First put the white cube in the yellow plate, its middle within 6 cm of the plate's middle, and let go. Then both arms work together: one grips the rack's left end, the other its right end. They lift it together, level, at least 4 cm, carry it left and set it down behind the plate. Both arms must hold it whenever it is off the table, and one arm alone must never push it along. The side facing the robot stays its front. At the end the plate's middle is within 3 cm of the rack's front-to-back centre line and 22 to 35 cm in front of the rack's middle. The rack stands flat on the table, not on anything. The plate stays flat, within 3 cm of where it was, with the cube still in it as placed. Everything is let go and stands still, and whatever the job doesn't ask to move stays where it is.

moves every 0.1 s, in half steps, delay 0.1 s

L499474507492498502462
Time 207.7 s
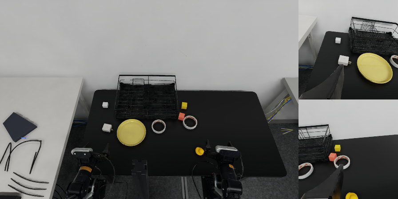C555 R577716338506532594599506491100 L431718335514535593598485491100

L498450514485498505462
L496418538475498508476
L495404558468498511495
L494410583465500511500
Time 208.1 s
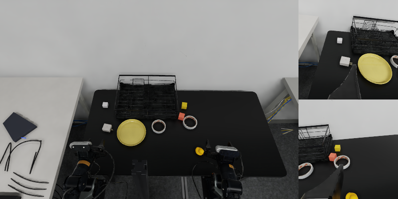C555 R577716338506532594599506491100 L430709339511543589599487494062

L493422599463500511500
L492450597467500510500
L492470593470500508500
L491484585473500509500
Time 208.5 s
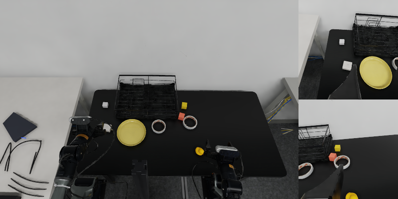C555 R577716338506532594599506491100 L430695354509559580600491495062

L493494557481500507500
L493500557483500506500
L491510567479500503500
L489506581479500503500
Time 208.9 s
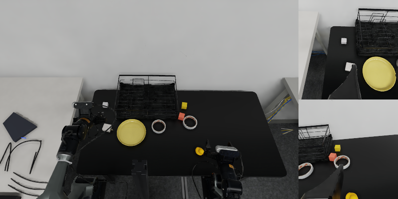C555 R577716338506532594599506491100 L429694366507568573600494496062

L491508558484500503500
L492518555484500503500
L491520563484500503500
L487526578480500505500
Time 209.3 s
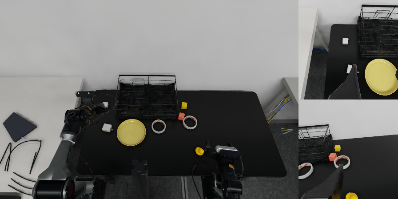C555 R577716338506532594599506491100 L427695377506575566600495497062

L489520555486500503500
L488528553486502503500
L486534558484502503500
L486542571480502505500
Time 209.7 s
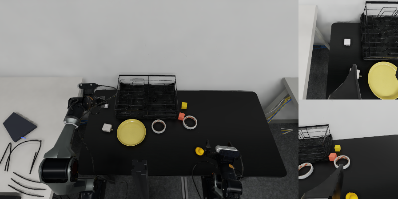C555 R577716338506532594599506491100 L426699388504580559600497497062

L491534549486500503500
L489538546486500503500
L485546550484500503500
L483556560482502504500
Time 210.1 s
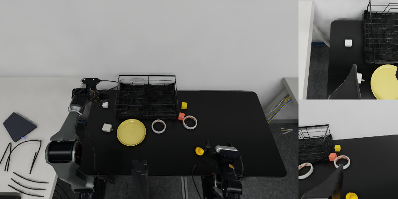C555 R577716338506532594599506491100 L425705397504585553600497497062

L486544540486502503500
L485546538486502503500
L485552543486502503500
L483564551484502503500
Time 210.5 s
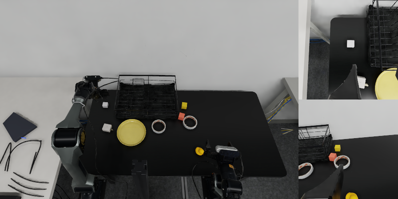C555 R577716338506532594599506491100 L423713406503589546600498497062

L486550534487500502500
L486554529487500502500
L485558532486502503500
L481572538484502503500
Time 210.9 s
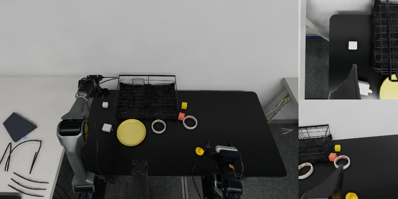C555 R577716338506532594599506491100 L421722413503592540600498497062

L485554523486502503500
L484558521487502502500
L485564523487502502500
L482576527486502503500
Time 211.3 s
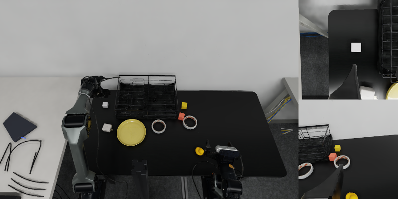C555 R577716338506532594599506491100 L419732418502594534600499497062

L486558516487502502500
L486558512487502502500
L486558512487502502500
L486560512487502502500
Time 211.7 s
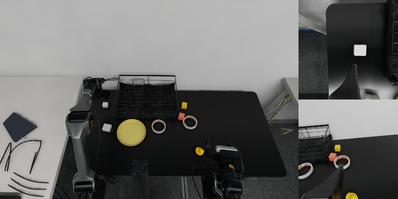C555 R577716338506532594599506491100 L417743422502596528600499496062

L486556507487502502500
L488542504490500503500
L489532501492500502500
L491528500494500501500
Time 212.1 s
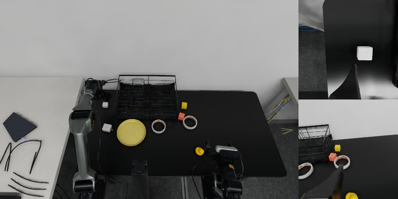C555 R577716338506532594599507491100 L416752423502597523600499496062

L491524500
L493522499494502501500
L493520499
L492520497
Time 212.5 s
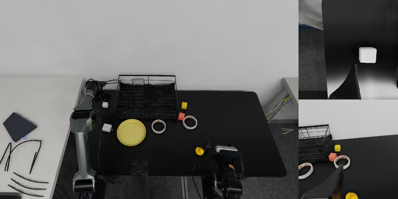C555 R577716338506532594599507491100 L415755424502598521600499496062

L492520497494500501500
L495516498
L495510498
L496506496
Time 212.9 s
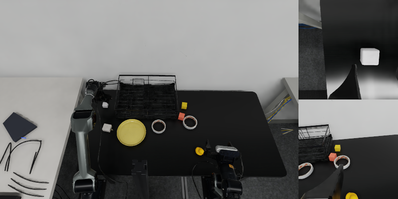C555 R577716338506532594599507491100 L415758424502598520600499496062

L496502496
L496502496
L496502496
L496502497
L496502497
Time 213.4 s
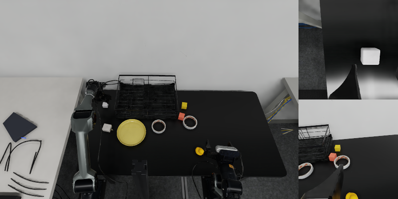C555 R577716338506532594599507491100 L414758424502598519600499496062

hold
hold
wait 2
L500522504
L502542508
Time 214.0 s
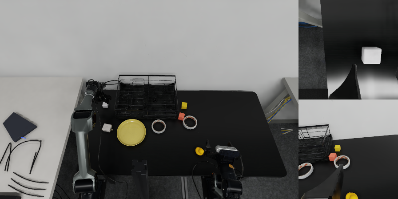C555 R577716338506532594599507491100 L414759424502598518600499496062

L502558513
L503562519
L502550521
L503538521507502501500
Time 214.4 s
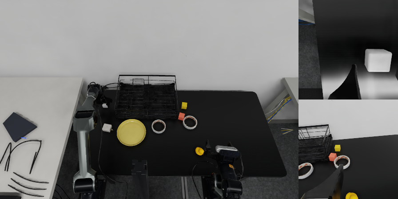C555 R577716338506532594599507491100 L414768424502599516600499496062

L504518518507502501460
L503504516507502501460
L504498513504500500460
L504496513504500500466
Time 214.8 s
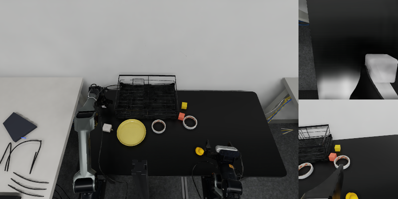C555 R577716338506532594599507491100 L414772425502599516600499496034

L505496511504500500466
L505496506504502500466
L503470501
L499442494
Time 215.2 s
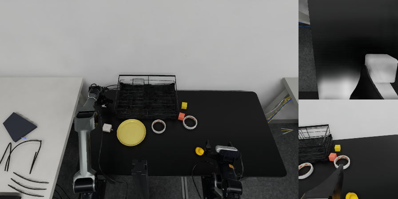C555 R577716338506532594599507491100 L414772426502598517600499496034

L497404475
L497378457
L496404433
L495438418
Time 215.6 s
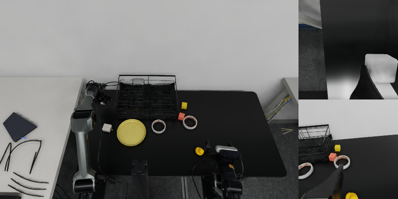C555 R577716338506532594599507491100 L414758422501598520600500495034

L495466409
L498482441
L502488445
L507492437
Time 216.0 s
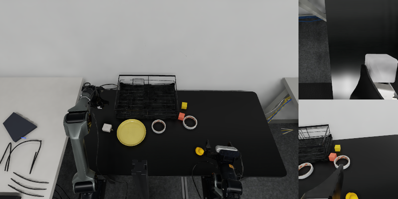C555 R577716338506532594599507491100 L413752409501598517600500495034

L510494421
L510494444
L524494448
L537496444
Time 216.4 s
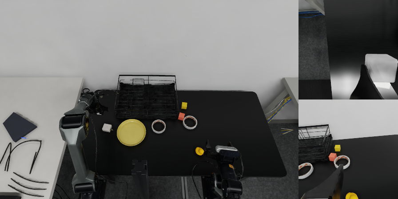C555 R577716338506532594599507491100 L414751398501598517600500495034

L547496432504496498490
L539498452
L548498461
L560498464
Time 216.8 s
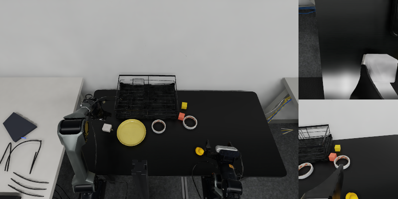C555 R577716338506532594599507491100 L420751388501598518600499496034

L574500459
L556500470
L557500476
L568500480
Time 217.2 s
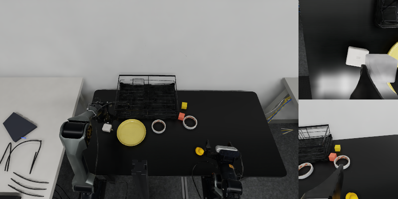C555 R577716338506532594599507491100 L431751382501598518600500496034

L581500478
L563500482
L563500482
L569502482
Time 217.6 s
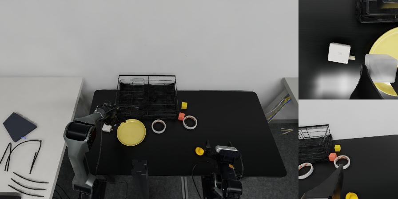C555 R577716338506532594599507491100 L442751379501598519600500496034

L581502478
L561502483
L555518484
L551530486
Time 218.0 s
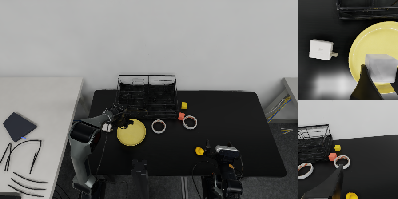C555 R577716338506532594599507491100 L453752377501598520600500496034

L551536486498496501490
L547532488
L535524494
L522522500
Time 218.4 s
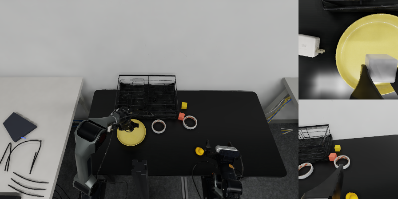C555 R577716338506532594599507491100 L460757374499598518600501497034

L513524503
L510524502
L507522501
L506522499
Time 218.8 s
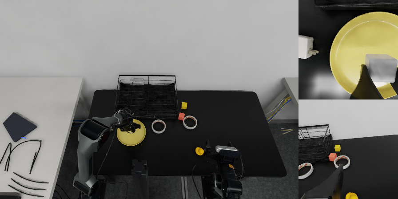C555 R577716338506532594599507491100 L462760374499598519600501497034

L505522497
L504524496
L504520496
L502516495
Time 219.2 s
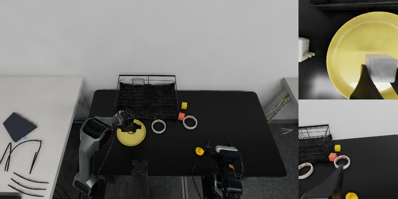C555 R577716338506532594599507491100 L463763375500598520600501497034

L501510493
L501508493
L501508493
L501506493
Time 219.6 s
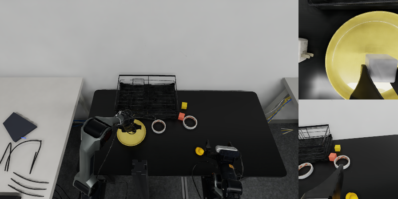C555 R577716338506532594599507491100 L463763375500598520600501497034

L499506494
L500504496
hold
hold
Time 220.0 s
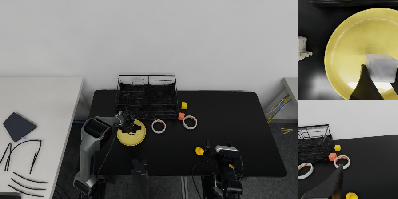C555 R577716338506532594599507491100 L463764374500598519600501498034

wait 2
L500514500
L500528500
L500534500
L500532500
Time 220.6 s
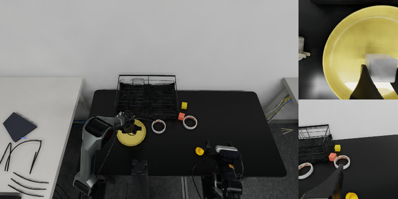C555 R577716338506532594599507491100 L463767374500598519600501498034

L501520502502500499522
L501508502502500499522
L501502502502500499518
hold
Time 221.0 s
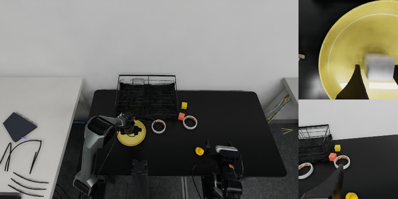C555 R577716338506532594599507491100 L463770374500598519600501497053

hold
hold
hold
R498480514492498502460 L499482498
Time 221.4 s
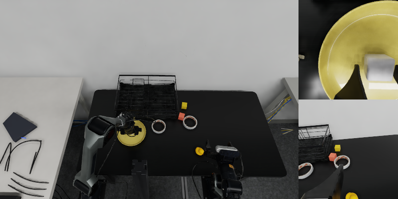C555 R577716338506532594599507491100 L463770374500598520600501497055

R497458530484498503460 L498466501
R495442554482496504470 L497446504
R492436571487496504489 L496434504503498501500
R491442580487494504500 L496428506504498500500
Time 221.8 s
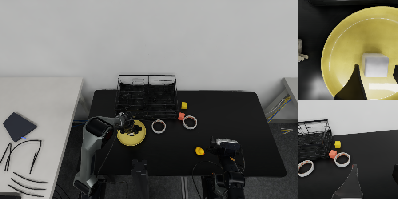C555 R577712342505543590599507491058 L463766374500598521600500496055

R492458560493496504500 L497446508
R489468563495496503500 L497446513506498499500
R486476571492498502500 L495440516509498500500
R484472586489498501500 L491430522513498498500
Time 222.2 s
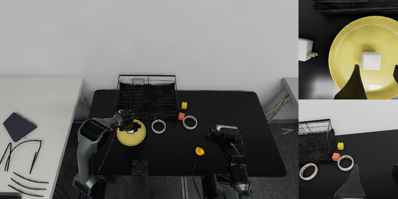C555 R575707353501551586599509493057 L463758375500597524600501497055

R489474563 L494444519511498499500
R485480565496498497500 L490446525511498499500
R483488573495498498500 L484444530512498501500
R476488588493496499500 L478434537513498500500
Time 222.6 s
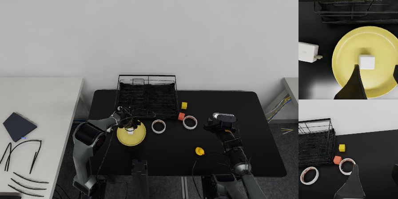C555 R574705363501556583599509493057 L463750378501596529600500497055

R481486565 L482448531512498501500
R478492564497496499500 L480452537512500501500
R475498571495496498500 L477454543512500501500
R471500586493496499500 L472448552514500502500
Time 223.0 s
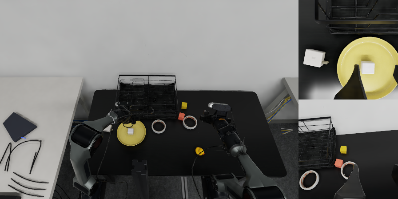C555 R571705375500561579599508494057 L460744382501594534600500498055

R477498562 L477456540512500501500
R476504561495498498500 L477462543512500501500
R472512565492498497500 L473466549513498500500
R467516577492498497500 L469464560516498501500
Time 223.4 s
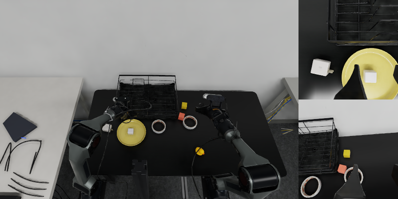C555 R567706386499564577600508495057 L457739389501592539600500498055

R476510556495498498500 L477472549512500501500
R476514554495498498500 L477478554513502500500
R470518562494498496500 L476484559513502500500
R462524572492498497500 L471484568515500499500
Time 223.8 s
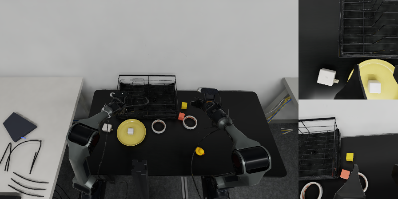C555 R562710396499568574600507495057 L453736396500589545600500499055

R472516552494498496500 L479484553513500500500
R471520550496498496500 L477486554513500500500
R467526554494498496500 L476490559515500499500
R459532565494498496500 L469490569518500500500
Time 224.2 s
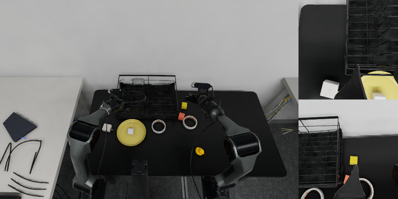C555 R557714406499571571600505496057 L450736404500587550600500499055

R469524546495498498500 L476490552513500500500
R468526545495500498500 L477488554513502500500
R464532549494500496500 L474490560516502501500
R454540556494498496500 L469490569518500500500
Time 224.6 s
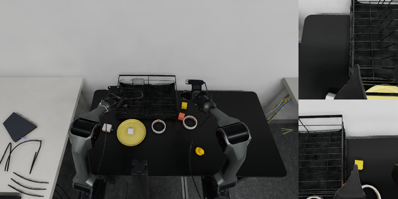C555 R552720414500573568600504497057 L446736411500584555600500499055

R466530539 L477490554513500500500
R467532537496498497500 L476488552511500499500
R465532537496500497500 L478488551509500500500
R462534536496500496500 L476488552509500500500
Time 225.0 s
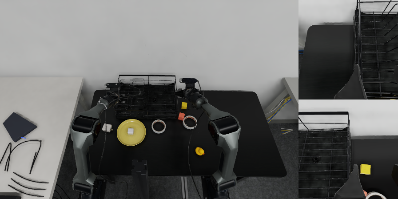C555 R546727421500575566600502498057 L443737419500581559600501499055

R466530530 L479490544508498498500
R476520523496498497500 L484490535507498496500
R483516520 L486488529505500497500
R483512515 L488488526
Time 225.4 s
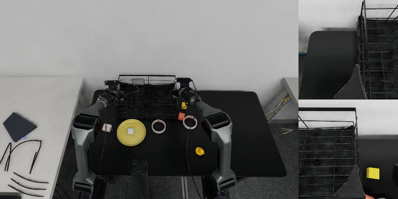C555 R542732426501577564600501498057 L440738425500579561600501499055

R484512512498498496500 L490486525
R485510510 L491488522
R485508510 L489488519
R487508509 L488490517
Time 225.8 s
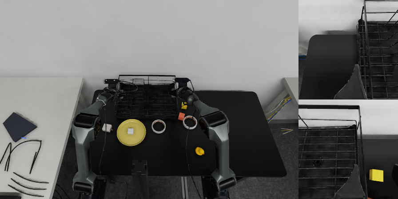C555 R540735428501578563600500498057 L440738428501579562600501498055

R487506511 L487490515
R489504510 L488490512
R492498506 L488492508
R496496504 L490492507
